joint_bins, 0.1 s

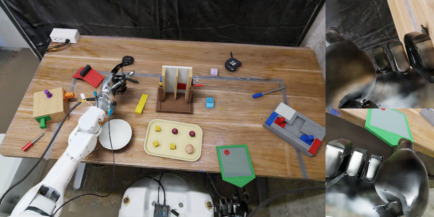R joints -36 -66 -99 -143 -127 78 74, 222 -266 1, 93 -34 -12, 1 -31 95, 52, tips 0 -127 246, -1 -191 247, 13 -139 144, 30 -147 139, 45 -146 122. L joints 49 30 23 -76 -36 -14 -3, 663 179 157, 47 -87 16, 80 34 -49, 95, tips -53 107 239, -57 218 239, -17 145 149, 0 151 138, 18 158 128. Camera 38 19 900, 52 2 -86, 4 -100 0

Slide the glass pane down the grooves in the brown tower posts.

135 124 120 127 116 122 117 137 128 128 128 128 128 128 128 128 128 128 128 128 128 128 128 128 128 128 128 128 128 128 255 128 128 128 128 128 128 128 128 128 128 128 128 128 128 128
